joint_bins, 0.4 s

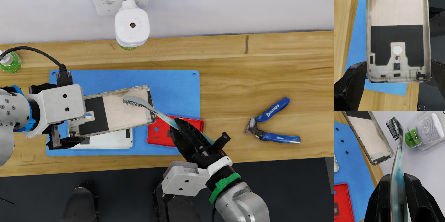R joints 10 -37 27 -52 -34 28 20, 233 -50 213, 76 58 -31, 57 -35 75, 15. L joints -41 59 -24 -24 -9 52 -73, 251 123 183, 11 -53 -84, -98 -21 1, 71. Camera 144 9 864, 18 -6 -98, 1 -100 6

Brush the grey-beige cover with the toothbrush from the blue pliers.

110 142 162 134 75 124 145 0 128 129 127 128 126 128 130 93
